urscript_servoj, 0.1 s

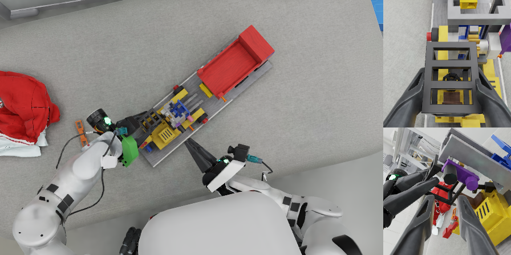R joints -15 -23 61 -3 81 -1 -37, 247 -11 118, 88 47 1, 25 -44 -87, 19. L joints -71 46 -97 6 -65 -13 -2, 317 73 127, 40 -77 -50, -89 -46 0, 34. Camera 204 9 1023, 9 -3 -100, -22 -97 1
servoj([-0.2666, -0.4017, 1.0619, -0.0507, 1.4129, -0.0232, -0.6371]) # right
rq_move(135) # right
servoj([-1.2463, 0.8098, -1.6945, 0.1102, -1.1292, -0.2185, -0.0400]) # left
rq_move(48) # left

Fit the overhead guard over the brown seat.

rq_move(131) # right
servoj([-1.2288, 0.7913, -1.7016, 0.1449, -1.1167, -0.2257, -0.0607]) # left
rq_move(255) # left
